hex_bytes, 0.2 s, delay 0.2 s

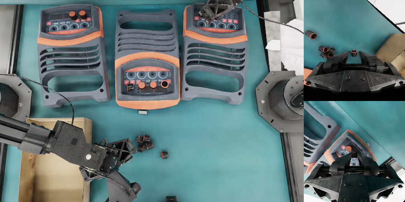R 203 587 408, -13 98 16, 75 0 66, 18. L -105 658 -50, 5 99 -10, -86 -1 -52, 34. Camera 675, 1 98 20, 100 -1 0

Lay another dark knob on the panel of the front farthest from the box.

8048017F27F28247FE815800800800800800800EA2
